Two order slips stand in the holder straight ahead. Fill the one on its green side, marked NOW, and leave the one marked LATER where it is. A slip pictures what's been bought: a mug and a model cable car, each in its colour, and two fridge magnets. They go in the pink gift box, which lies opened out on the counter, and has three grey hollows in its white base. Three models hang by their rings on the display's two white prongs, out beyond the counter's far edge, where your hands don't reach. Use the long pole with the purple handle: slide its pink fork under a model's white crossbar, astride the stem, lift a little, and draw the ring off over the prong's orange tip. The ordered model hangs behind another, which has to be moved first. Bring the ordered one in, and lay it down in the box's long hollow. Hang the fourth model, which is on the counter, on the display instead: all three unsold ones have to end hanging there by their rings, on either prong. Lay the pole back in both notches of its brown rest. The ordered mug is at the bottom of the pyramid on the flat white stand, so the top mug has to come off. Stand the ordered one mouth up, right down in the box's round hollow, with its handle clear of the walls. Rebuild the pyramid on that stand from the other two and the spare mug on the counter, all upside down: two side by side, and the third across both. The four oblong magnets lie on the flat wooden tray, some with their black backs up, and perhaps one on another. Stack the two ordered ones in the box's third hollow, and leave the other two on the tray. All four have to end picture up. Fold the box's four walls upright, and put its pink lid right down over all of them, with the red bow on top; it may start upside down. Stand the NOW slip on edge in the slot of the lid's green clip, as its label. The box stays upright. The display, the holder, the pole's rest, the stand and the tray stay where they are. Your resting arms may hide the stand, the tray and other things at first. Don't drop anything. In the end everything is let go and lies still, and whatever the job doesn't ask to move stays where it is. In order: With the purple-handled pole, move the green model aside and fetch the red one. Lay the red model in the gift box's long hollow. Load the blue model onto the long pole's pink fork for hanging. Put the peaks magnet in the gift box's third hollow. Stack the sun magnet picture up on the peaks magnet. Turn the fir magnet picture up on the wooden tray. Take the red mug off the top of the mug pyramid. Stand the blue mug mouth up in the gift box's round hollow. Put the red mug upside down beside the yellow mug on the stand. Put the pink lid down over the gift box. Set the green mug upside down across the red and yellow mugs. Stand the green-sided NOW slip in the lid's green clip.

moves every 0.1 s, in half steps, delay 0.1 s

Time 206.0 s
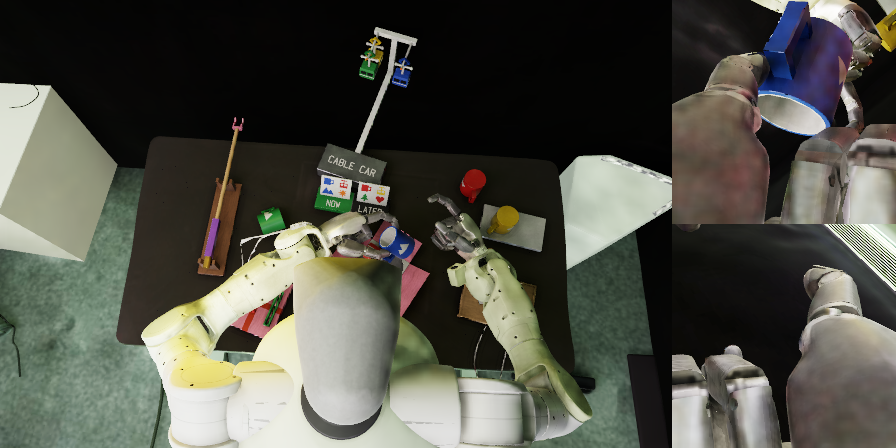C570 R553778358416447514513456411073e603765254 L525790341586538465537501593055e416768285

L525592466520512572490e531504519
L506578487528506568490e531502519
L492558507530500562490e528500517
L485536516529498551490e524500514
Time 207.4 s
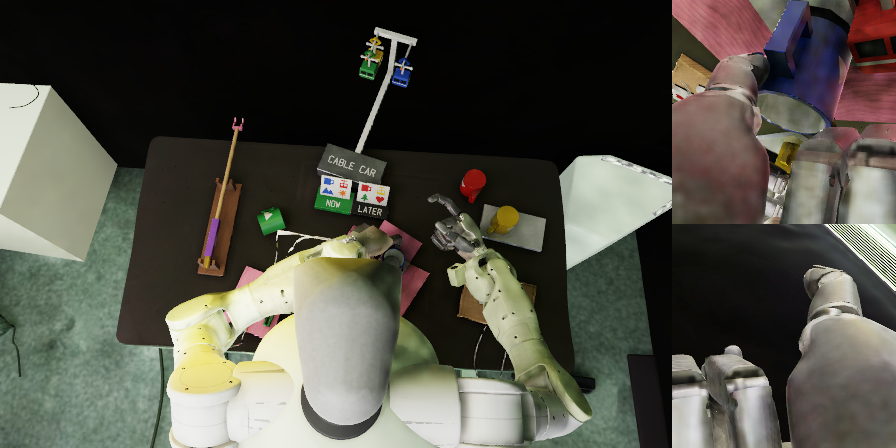C570 R553778358416447514513456411073e603765254 L526810339530594484538503593055e426769291

L503506500e509516482
L503506500e511518480
L501506498500498500490
L500506500
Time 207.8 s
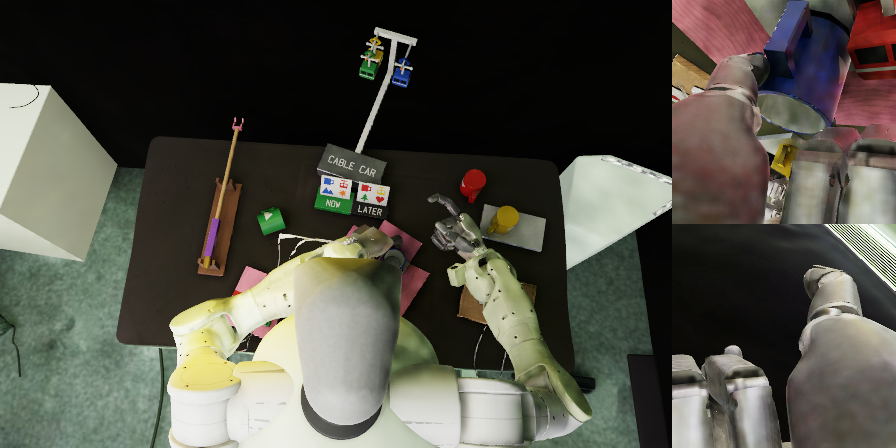C570 R553778358416447514513456411073e603765254 L527811338531594485536503593055e428771289

L502508501
L503508500
L500508500e506510487
L500506500e507510485
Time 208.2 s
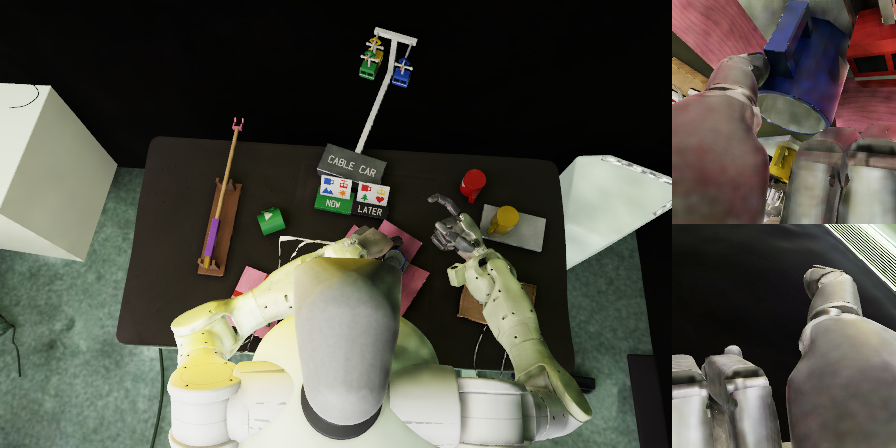C570 R553778358416447514513456411073e603765254 L527813338531594486535503594055e428771288

L500508497
L500504500
hold
hold
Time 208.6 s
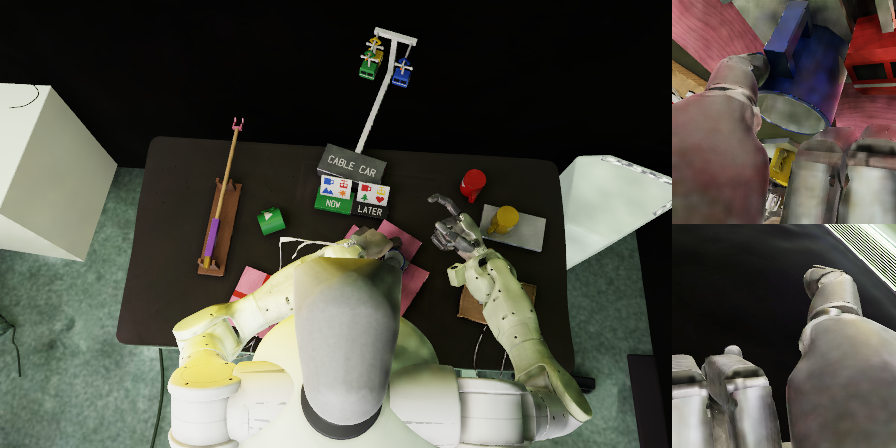C570 R553778358416447514513456411073e603765254 L527814338531594486535503594055e429773286

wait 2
L500500500500500500524
L500500500500500500524
L500500500500500500519
hold
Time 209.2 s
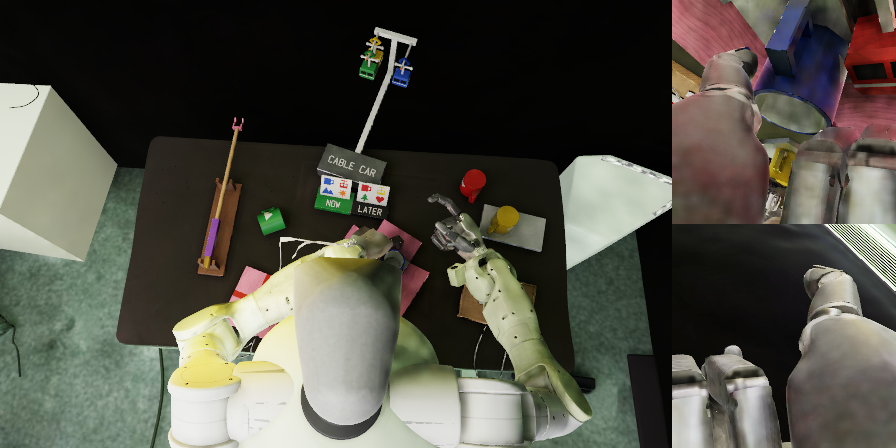C570 R553778358416447514513456411073e603765254 L527814338531594486535503594072e429772286

hold
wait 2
L500490500
L500478500
L497474500
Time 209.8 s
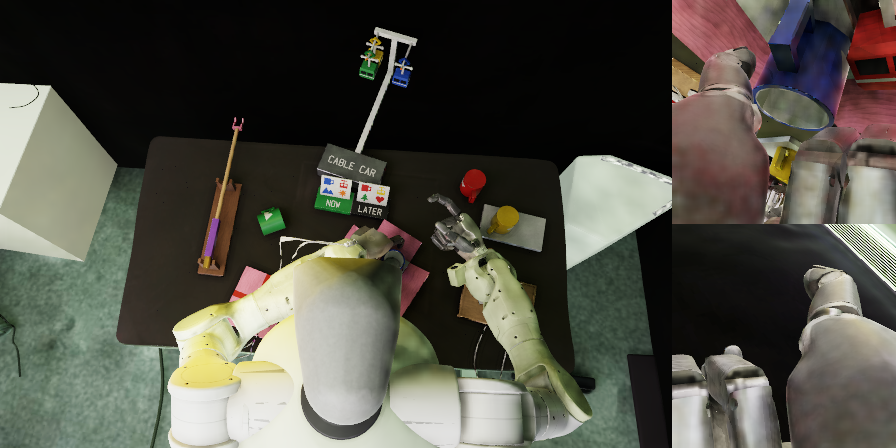C570 R553778358416447514513456411073e603765254 L527812338531594486535503593073e429772286

L496474502
L496474502
L497474500e505506491
L498486499e506508489
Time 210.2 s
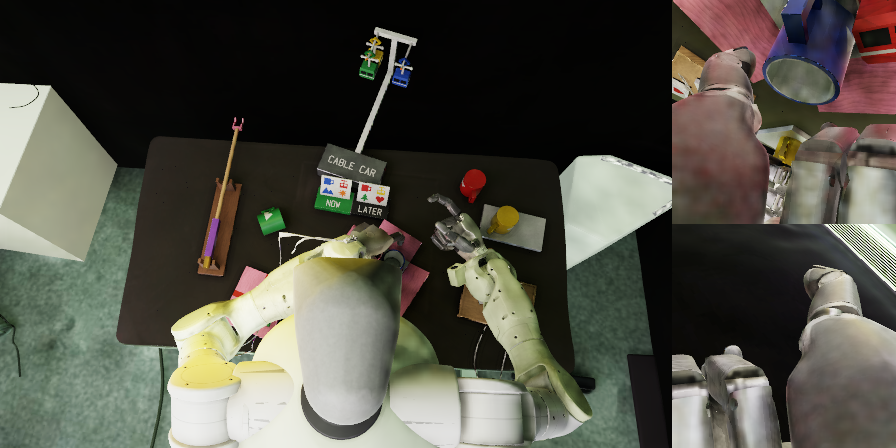C570 R553778358416447514513456411073e603765254 L526806339531594486535503594073e429772287

hold
hold
hold
L497502500498500499500e497500500
L486506499494498498500e487496500
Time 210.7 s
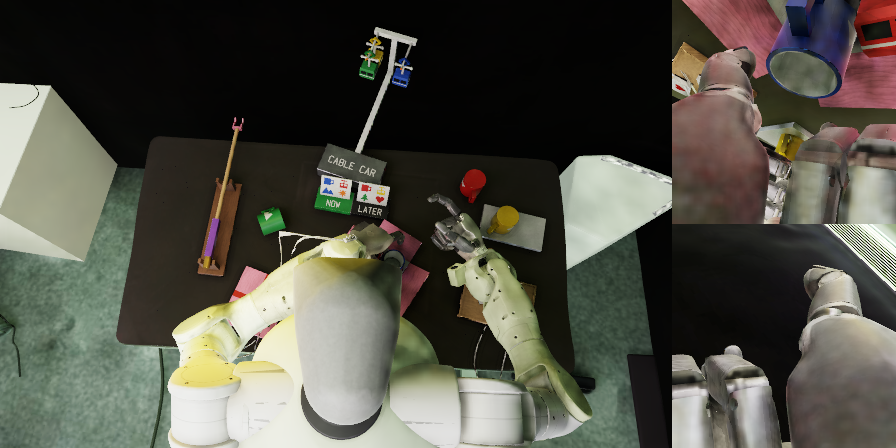C570 R553778358416447514513456411073e603765254 L526805339531594485535503594073e429773286

L472514496487496497500e473492499
L458518495482494496500e463488499
L448518495479492494500e453482496
L438518494476490491500e445478495
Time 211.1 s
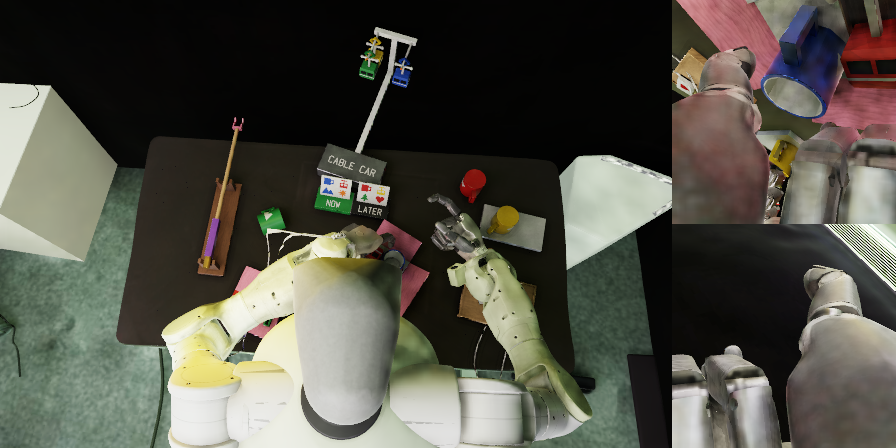C570 R553778358416447514513456411073e603765254 L519808337534591476532512594073e423771285

L431514494472486490500e439472493
L424510496470484489500e438468492
L419504499470482489500e436462487
L420498501472478490500e439460487
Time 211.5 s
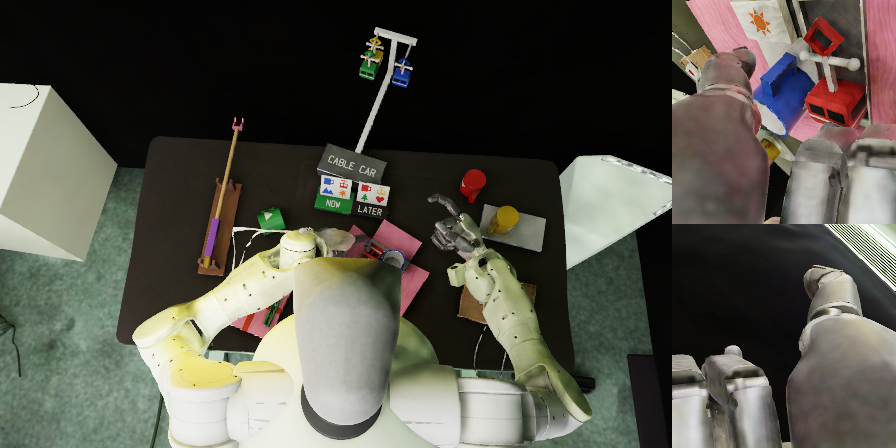C570 R553778358416447514513456411073e603765254 L505810336545581462524530592074e410764284

L421492503473476489500e440456486
L421488506473476489500e444456484
L425486507476476491500e450456483
L433482508481478492500e455458482
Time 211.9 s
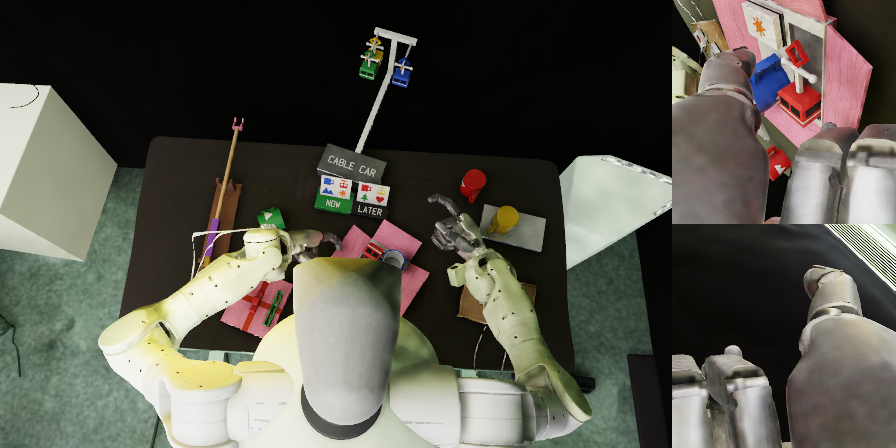C570 R553778358416447514513456411073e603765254 L489808336558568455512547587074e398756280

L441482510483480492500e462462483
L451484510486482492500e471468485
L464488507489486494500e479476488
L481492505494492498500e488486493
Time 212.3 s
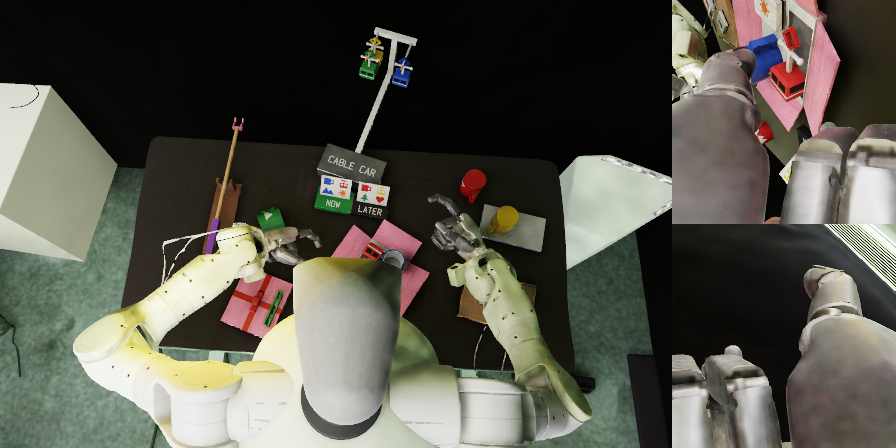C570 R553778358416447514513456411073e603765254 L478804338568559457503557582074e391749278

L493496502e495494496
hold
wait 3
L510506500495496496500e503502505
L535518505483488486500e517510524
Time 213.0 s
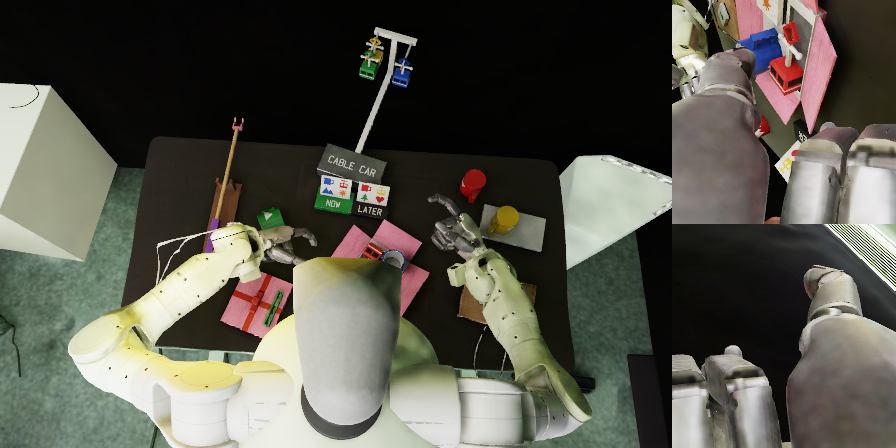C570 R553778358416447514513456411073e603765254 L477804338570557457501559581074e391747278

L558534513471480482500e532516543
L566542517467476484500e542516554
L556542516469478488500e539510551
L533528513481486495500e527504534
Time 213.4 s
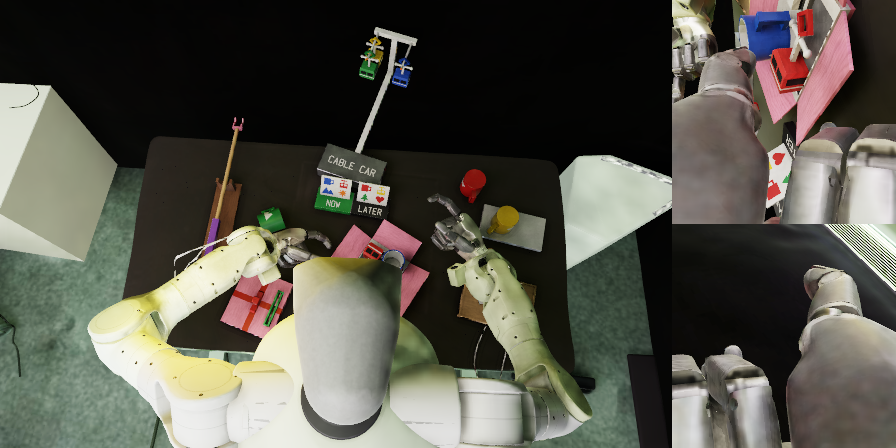C570 R553778358416447514513456411073e603765254 L488811340582539459498575566074e396750285

L513510506493496499500e512500514
hold
hold
hold
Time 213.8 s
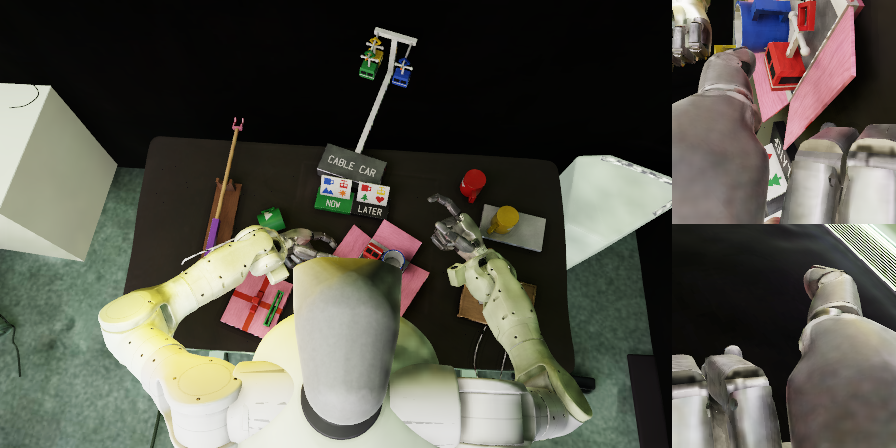C570 R553778358416447514513456411073e603765254 L491813342584536460496578562074e399750289

hold
R501506496495500496500e506496492
R505526481486500486500e519486476
R511550460474500475500e534470458
R515568443465498464500e543454445
R514580424455494457500e550438440
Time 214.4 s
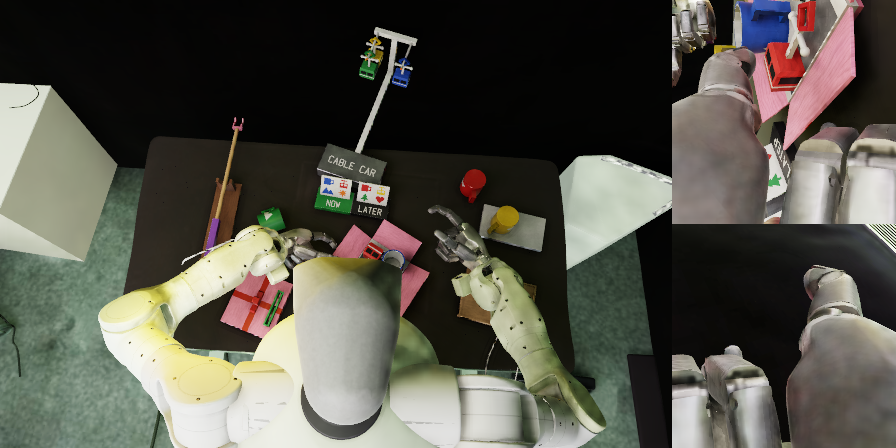C570 R554785352410461520507442419073e608760248 L491813341584536460496579562074e399750289

R511584406449492455500e552422444
R505580394448490453500e550414456
R498570386448486456500e545410472
R492558384451484461500e538414487
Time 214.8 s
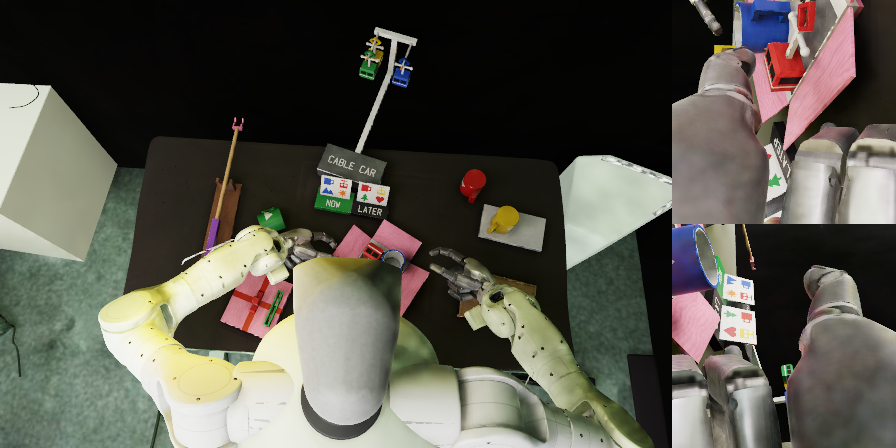C570 R555803332402502520487417445073e618745237 L491813341584536460496579562074e399750289

R491544396459486468500e528428497
R491528414469488475500e519444502
R495516448480494487500e512468504
R498506480492498494500e503488502
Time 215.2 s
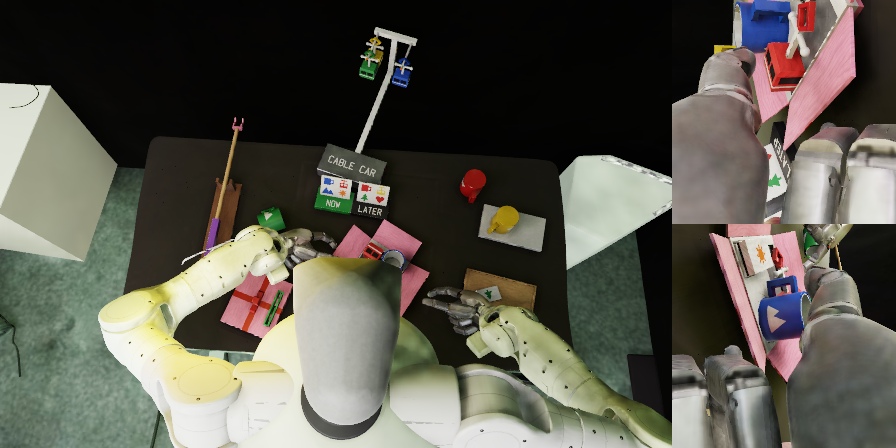C570 R553811312404526507473410467073e624731236 L491813341584536460496579562074e399750289

hold
hold
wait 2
R489506501e494518495
R461516505e480550487
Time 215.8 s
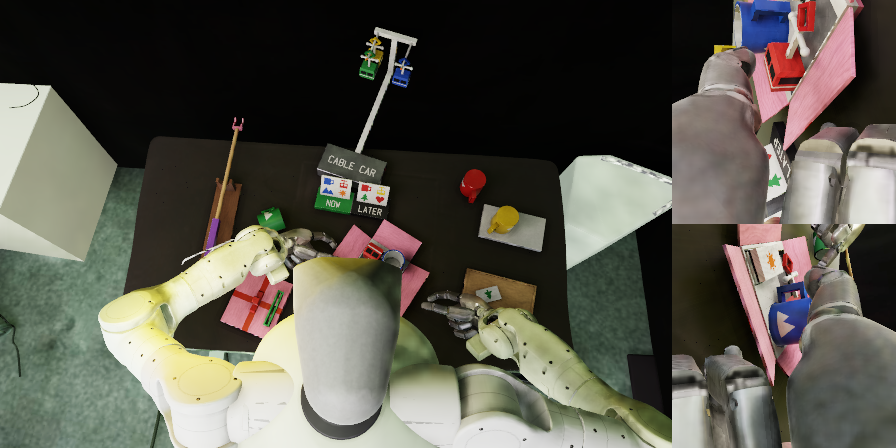C570 R553812310404528506471409469073e624731236 L491813341584536460496579562074e399750289

R451514507e479556488
R472502506e488528496
R495498503
hold
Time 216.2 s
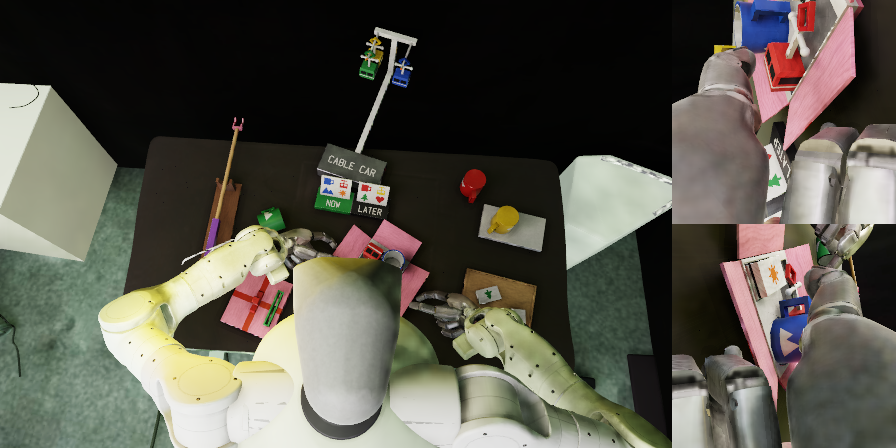C570 R546814311404528506471409469073e621738235 L491813341584536460496579562074e399750289

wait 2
R489502504 L510502497
R480506509499502502500 L519504492
R477506513 L522504489498500499500
R477504513500504500500e498514516 L520506488
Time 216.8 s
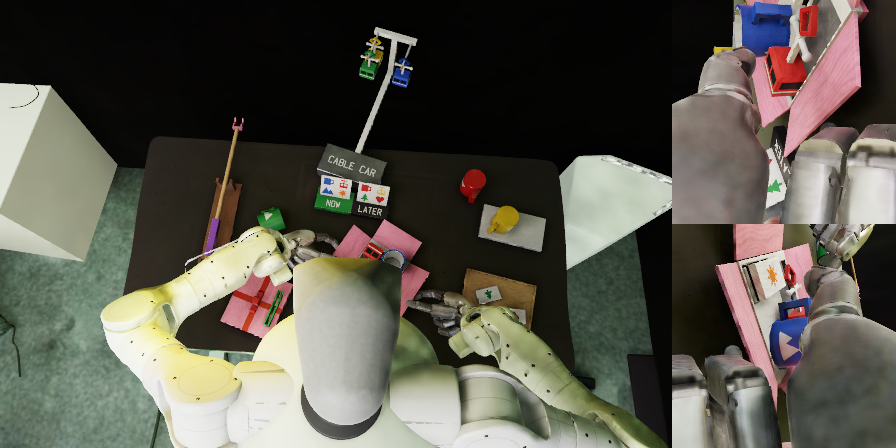C570 R543814313404528506471409469073e620741235 L494814340584535460496579561074e400751290

R480498512e504502521 L517500491
R484492510 L516494492e502488514
R487484510 L513486493e498482516
R488480508 L511480496
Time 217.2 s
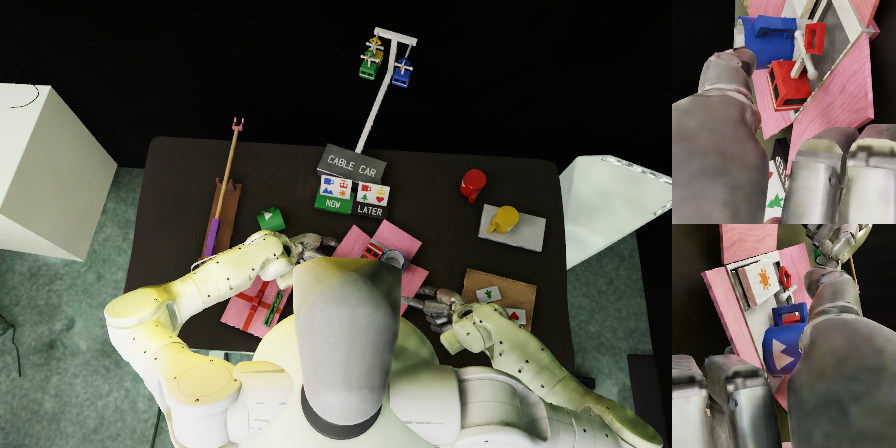C570 R539814315404528508471409470073e620743238 L497813338585535459497579561074e401751291

R487480510e509488520 L511480493
R486480512e510488526 L512482492
R486482512 L513482493
R484484510 L515482491e499484514
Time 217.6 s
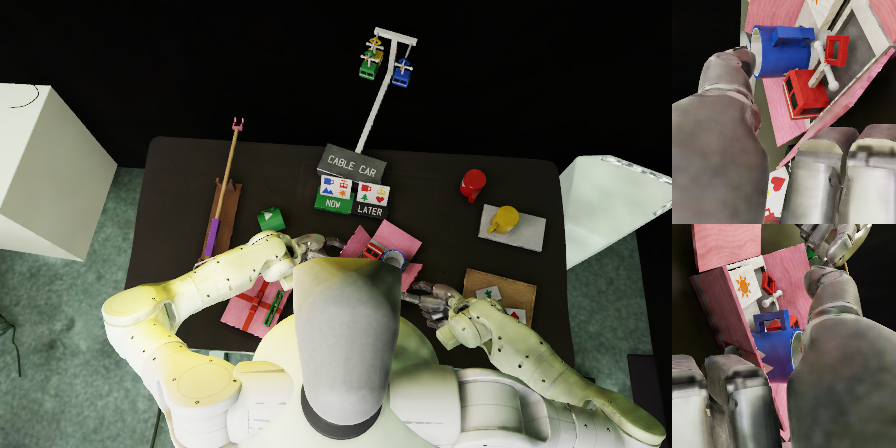C570 R536809317404528508471409470073e621742241 L500810336584535459497579561074e400749292

R482486514 L515484491e499480517
R480488515e503500525 L515484491
R488492508e507488526 L512490494
R499496504 L508498496
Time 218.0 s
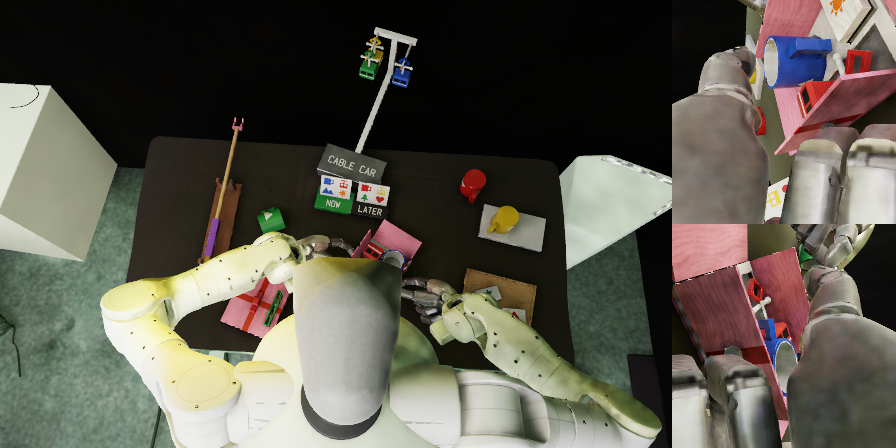C570 R533807319404528508471409470073e620743244 L503806335585535460496579561074e400746294

L507500495
L508500493e503486515
Re506490512 L507500495e503484515
Re506488512 L504498495
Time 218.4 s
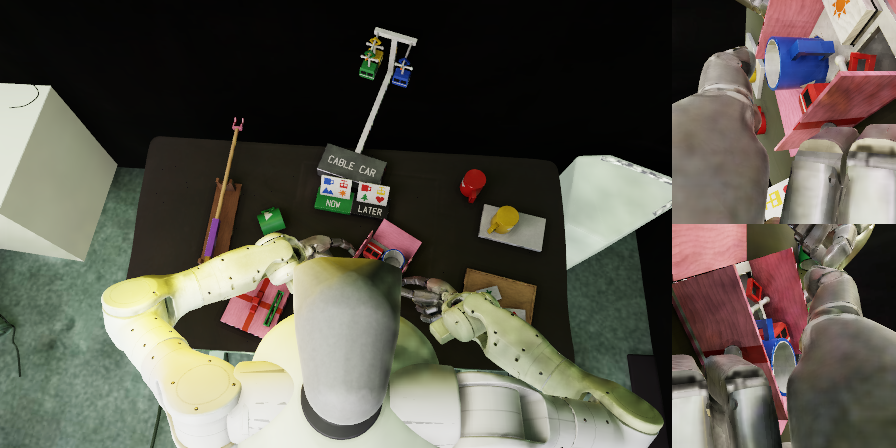C570 R533807319404528508471409470073e621742245 L504806335585536461495579561074e401745295

L497494500
R498498503 L488490506
R498500503 L489484507
R500500500 L492482507
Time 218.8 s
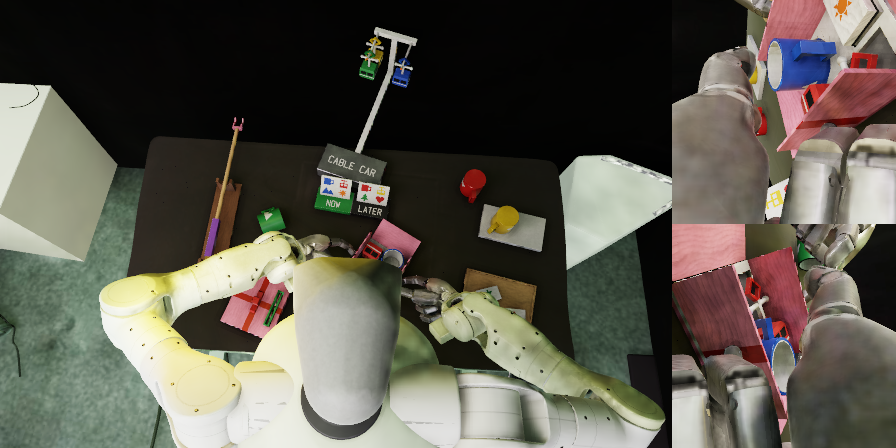C570 R532807320404528508471409470073e622741247 L503805335585535460496579561074e400743296

Re508484516 L493484505e494476511
R504498495e512476517 L493484505e496474512
R510494497 L495484506
R508494493 L495488503
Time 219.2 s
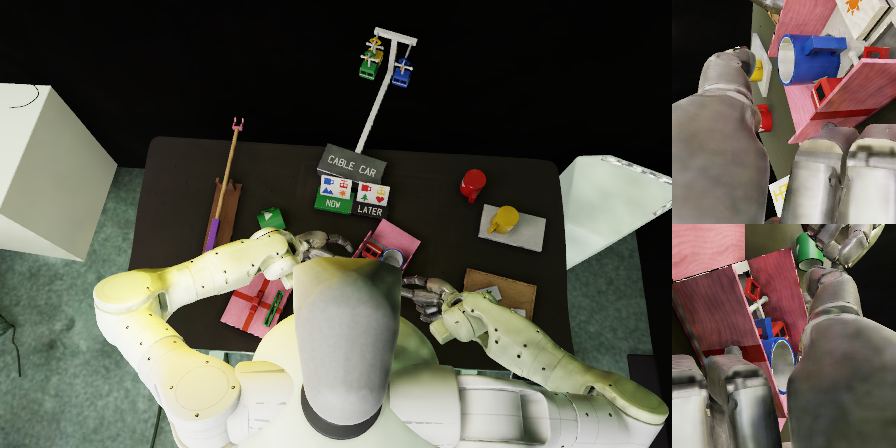C570 R533806319404528508471409470073e623738248 L501802336585535460497579561074e399740297

R508496493 L495488503
R507494495 L498490503
R505492497 L500496500e501482511
R505492497 L500496500e502478514
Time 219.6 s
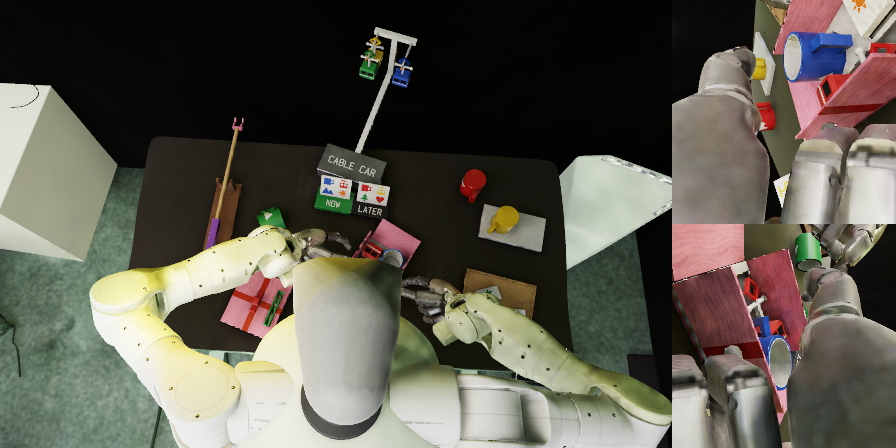C570 R534805319404528508471409470073e624736248 L501800336585535460496579561074e398738297

R502494497e507478513 L500494503
R502494497e507478513
R506492499 L500498500
R504498498
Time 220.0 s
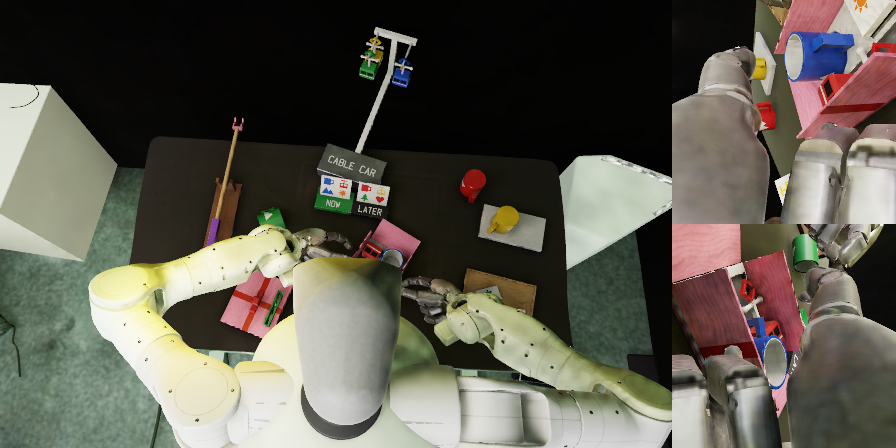C570 R535803318404528508471409470073e625733250 L501799336585535460496579561074e398736299

R504498498 L500498500e501484508
R504496498 L500496500e501482511
R504494498 L500496500
R505494497 L500498500
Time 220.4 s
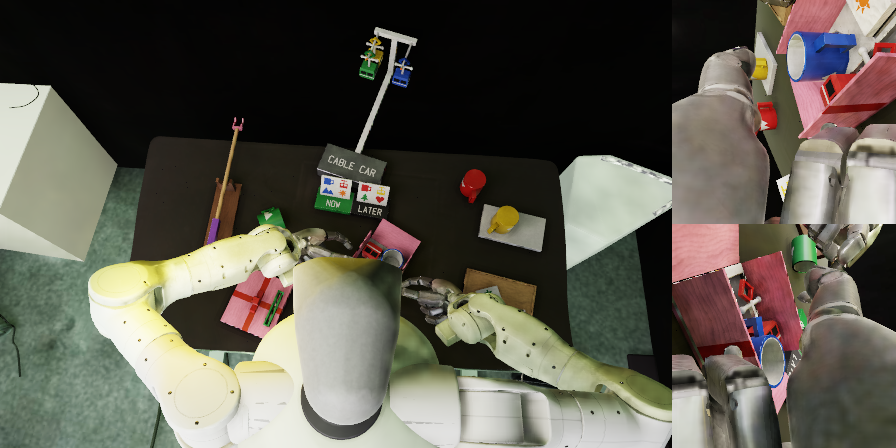C570 R535802318404528508471409470073e625731250 L501799336585535460497579561074e398734300

R505496497 L500498500
R504496498 L500496500
R504494498
R505496497 Le503482510
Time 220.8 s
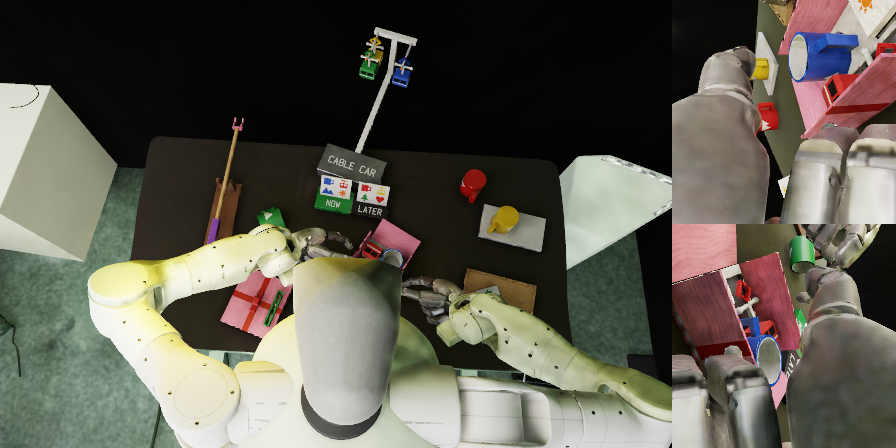C570 R535801317404528508471409470073e626730249 L501798336585535460497579561074e398733300

R504500498 Le503482510
hold
Re503490510
Re503490510
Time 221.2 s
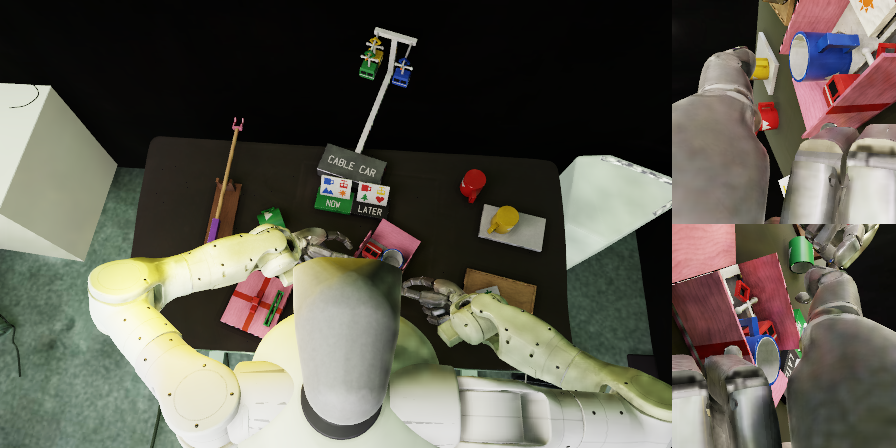C570 R536800317404528508471409470073e626729250 L501798337585535460497579561074e398732301

hold
hold
hold
hold
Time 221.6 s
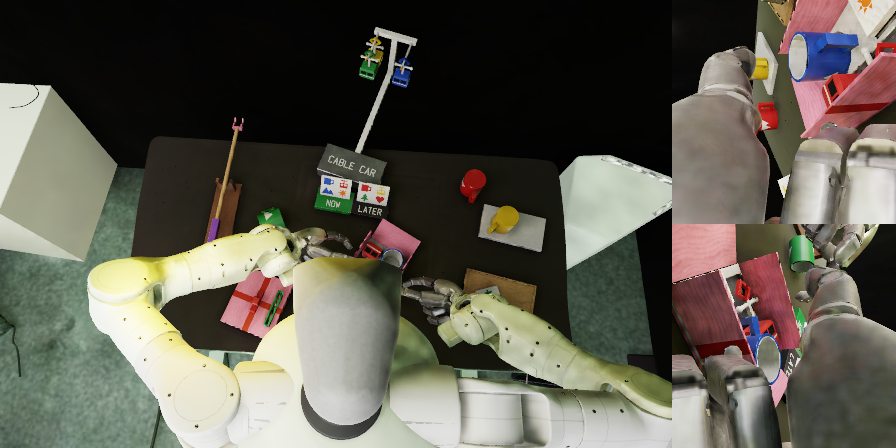C570 R536800317404528508471409470073e626728250 L501798337585535460496579561074e398732301

hold
hold
hold
L497498495496500499500e498496499
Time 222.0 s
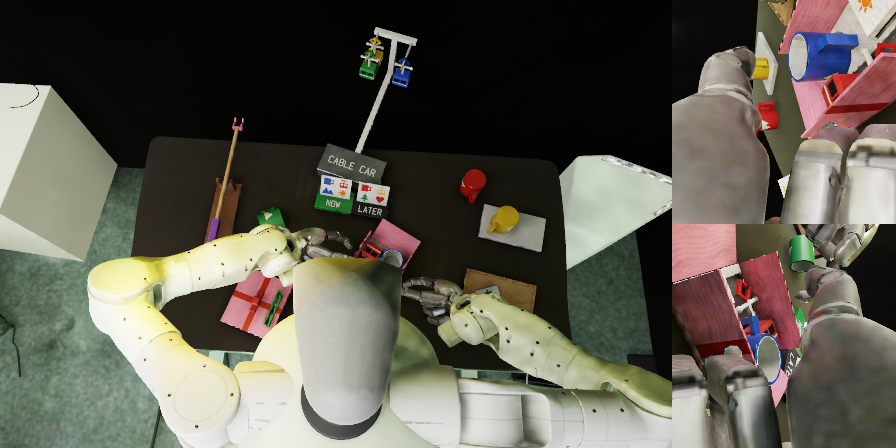C570 R536800317404528508471409470073e626728251 L501798337585535460496579561074e398731301

L488498486488496498500e494486498
L478500473480492499500e488474496
L469500462473488502500e482464494
L461498456465482503500e479456488
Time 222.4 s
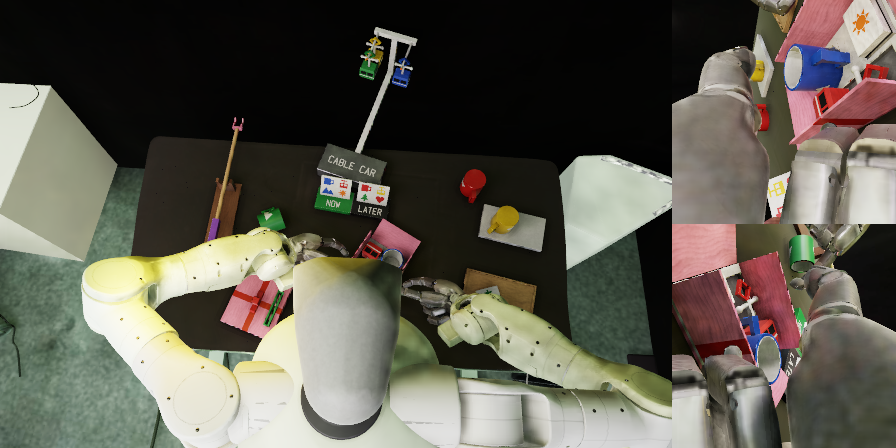C570 R536800317404528508471409470073e626728251 L498797332587530459495586551074e396727300

L453496453459476503500e477452484
L450496450456472504500e475452480
L452494451455468502500e476454476
L456492452456466501500e477458474
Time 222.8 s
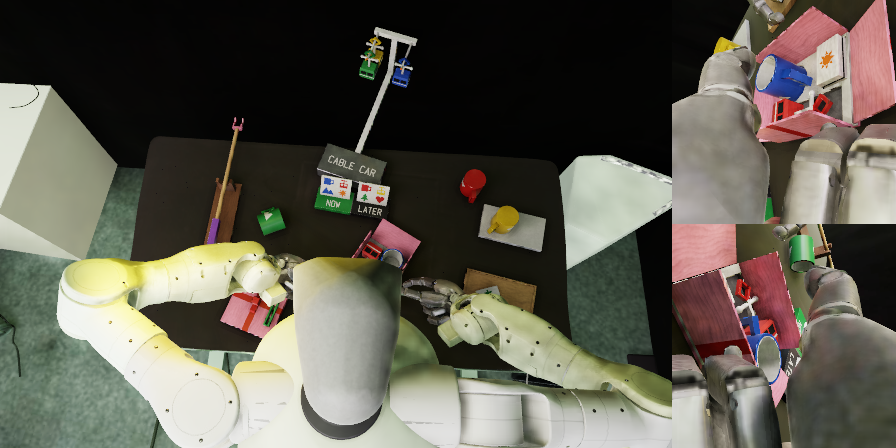C570 R536800317404528508471409470073e626728251 L489796321593519469486597519074e392718297

L463490460460468499500e478466473
L470490466466472498500e483474474
L480492474474478500500e488480480
L488496486486488499500e493490489
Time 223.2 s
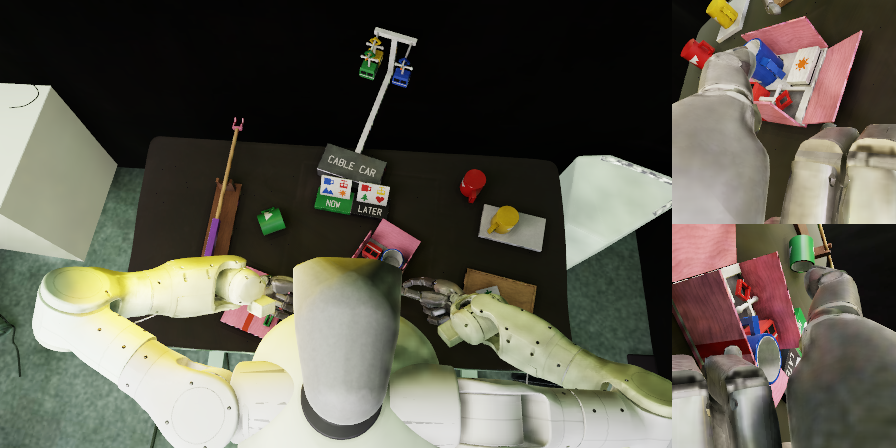C570 R536800317404528508471409470073e626728251 L482793314598512486486598488074e388711292

L495498496e497496495
hold
hold
hold
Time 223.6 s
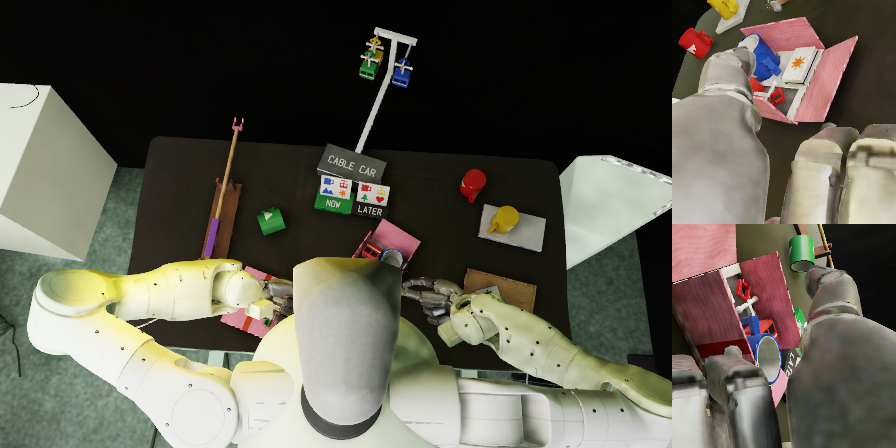C570 R536800317404528508471409470073e626728251 L481793312599511489487598483074e387710291

hold
L503508505496498505500e505502509
L514530518486490514500e521514532
L531550525473482522500e541530555
L553558514461480523500e555546566
L571554497455480521500e561558561
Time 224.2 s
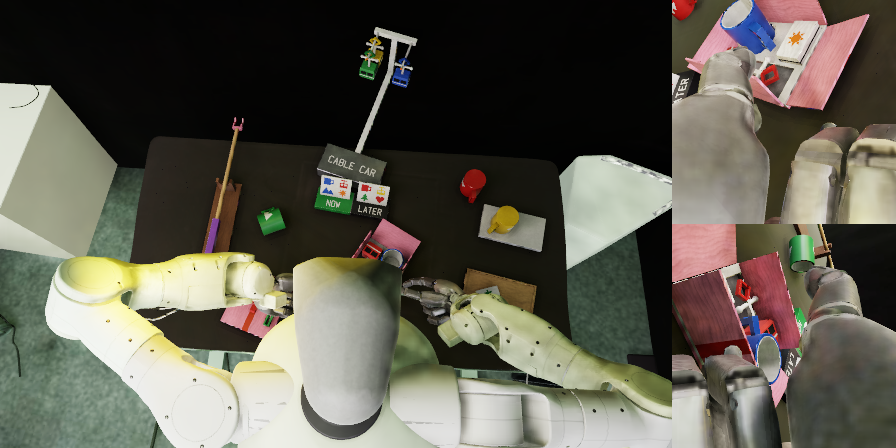C570 R536800317404528508471409470073e626728251 L486800317598522497478592467074e393714298

L572538483458484515500e555556546
L551520481471490508500e536538526
L522506489489496501500e514516508
L505500497
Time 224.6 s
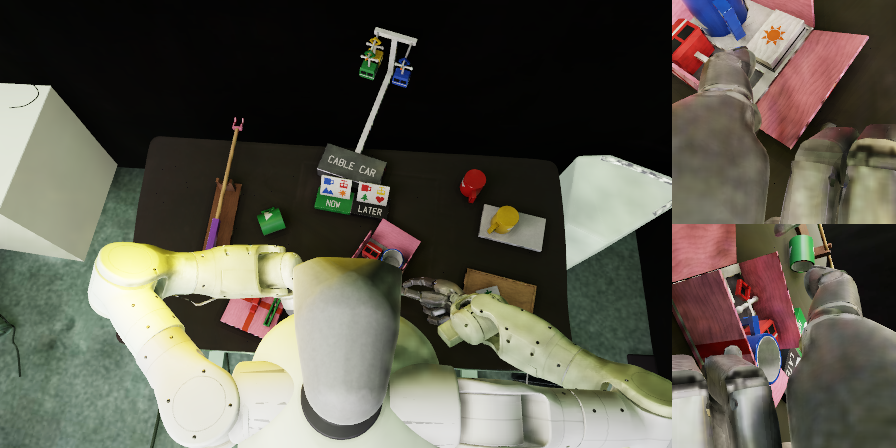C570 R536800317404528508471409470073e626728251 L499806316595530500475578443074e402723307

hold
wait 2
R503502505e500502503
R513510523503494500500e498510509
R522518546506488499500e495520519
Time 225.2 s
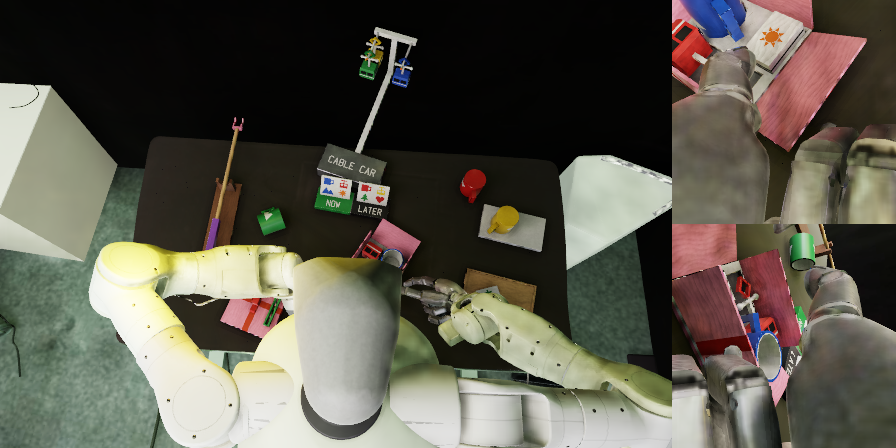C570 R537801319404528507471409469073e626728252 L499806316595530500476578443074e402724307

R532520563507484498500e491524531
R539518577508480496500e489524543
R545516584508478496500e486524553
R548508587507476495500e484518559
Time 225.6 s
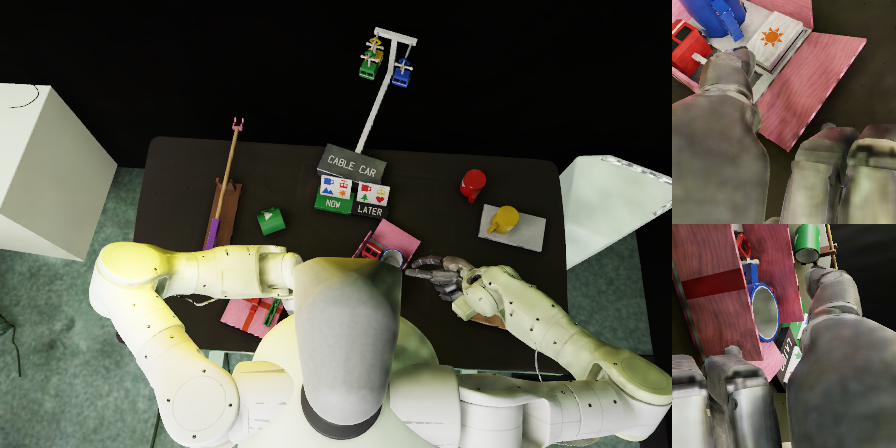C570 R545806332405530496474412461073e624733259 L499806316595530500476578443074e402724307

R550496585506476492500e483510563
R548488574505478491500e483500560
R545482566502480491500e485494554
R536480551501484493500e486492543
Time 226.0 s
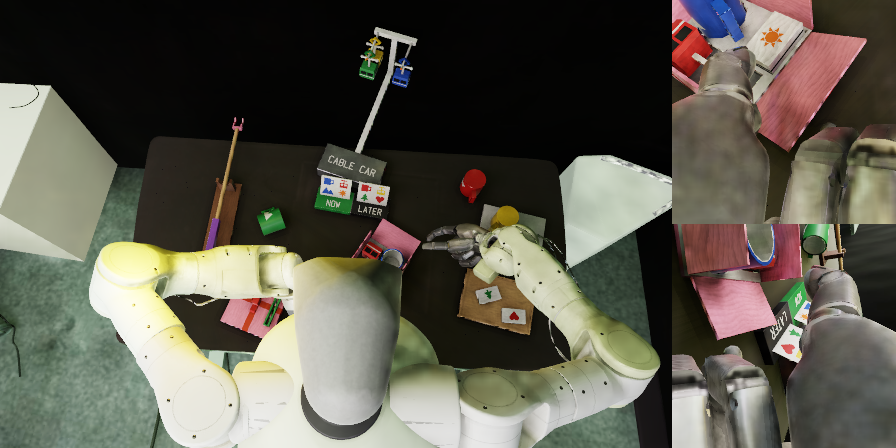C570 R556805349408536482476414454073e621734270 L499806316595530500476578443074e402724307

R520486529501492496500e493494525
R507496511e498496509
hold
hold
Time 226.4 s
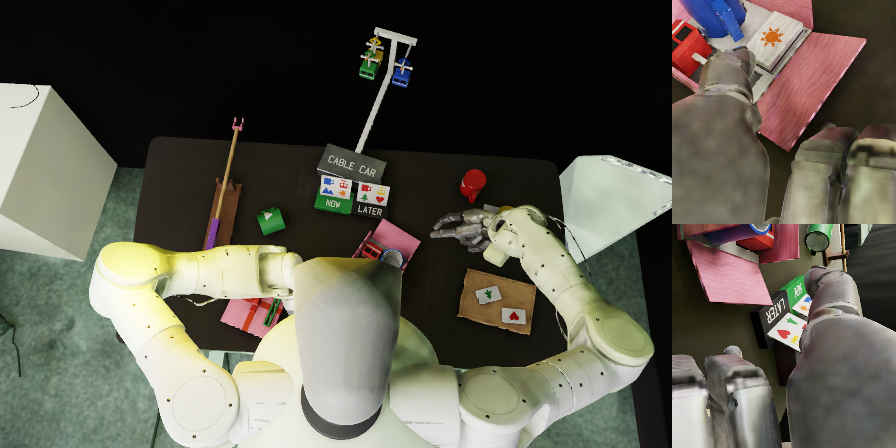C570 R560803354411538477476415453073e619733276 L499806316595530500476578443074e402724307

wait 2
R475516503501496498500e490506515
R417550511502492494500e467520551
R378570516503488490500e449526574
R399554512503486490500e453520562
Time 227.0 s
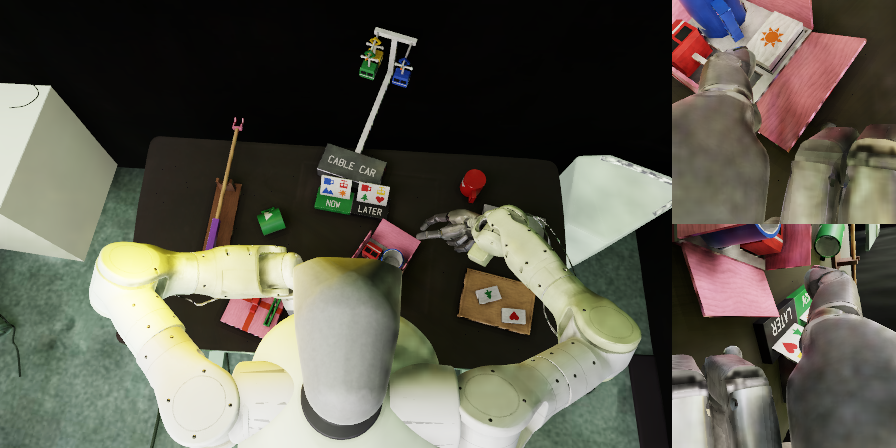C570 R549811356413541474475416451073e615735282 L499806316595530500476578443074e402724307

R459520503502494494500e479506527
R492504501
hold
hold
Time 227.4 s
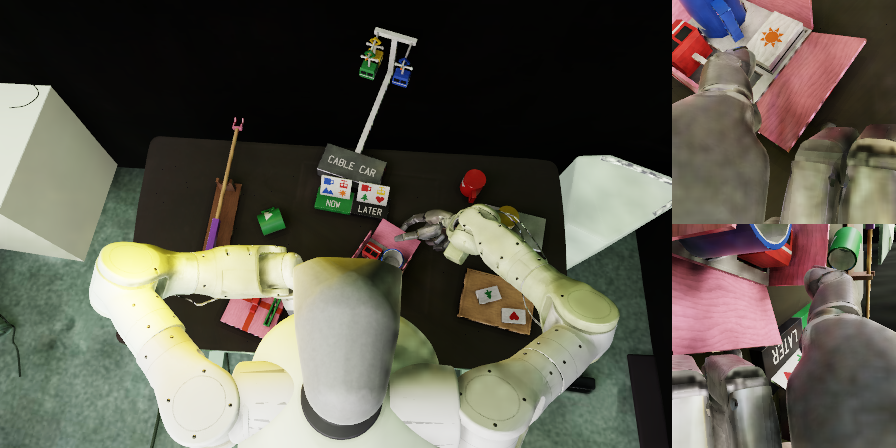C570 R540815356415545471474418449073e610737288 L499806316595530500476578443074e403724307

hold
R497502490 L505502509
R491504483 L511504519
R489506478501500498500 L514506518
R489506478 L514506518499500502500e530486524
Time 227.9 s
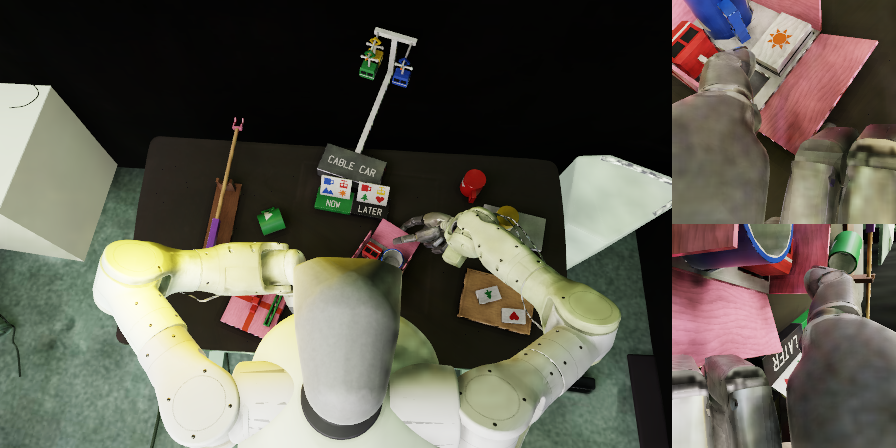C570 R538815354415545471474418449073e611737287 L501807319595530500476578443074e404724308

R492500481 L514500518e531478525
R491492483 L512496520
R493486487e509478502 L509490515
R494482488e508476503 L508482512
